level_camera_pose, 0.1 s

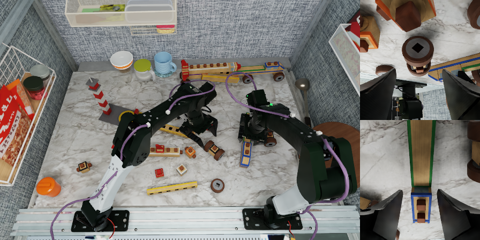R 261 806 409, 4 96 28, 97 2 -24, 54. L 93 787 406, 22 97 -13, 70 -7 71, 69. Camera 859, -2 84 54, 100 2 0
R565702352504596528597502476054 L523697352522597487570493571069

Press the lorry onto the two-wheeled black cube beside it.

R566707352505597525597501476054 L523697352522597488570493571070
